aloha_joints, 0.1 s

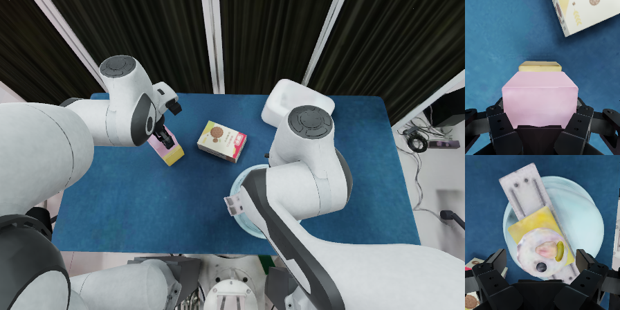R joints 11 -27 17 -161 10 135 63, 317 -91 183, 1 0 -100, -100 -3 -1, 85. L joints 18 -7 -16 -150 -3 144 0, 427 269 139, 0 1 -100, -66 -75 0, 64. Camera 110 8 858, 36 4 -93, 10 -99 -1
[0.316, -0.116, -0.284, -2.626, -0.048, 2.516, 0.007, 0.75, 0.188, -0.467, 0.298, -2.812, 0.179, 2.359, 1.092, 1.00]

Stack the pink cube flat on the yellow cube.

[0.323, -0.051, -0.290, -2.625, -0.019, 2.578, -0.016, 0.28, 0.186, -0.388, 0.316, -2.830, 0.179, 2.449, 1.111, 1.00]
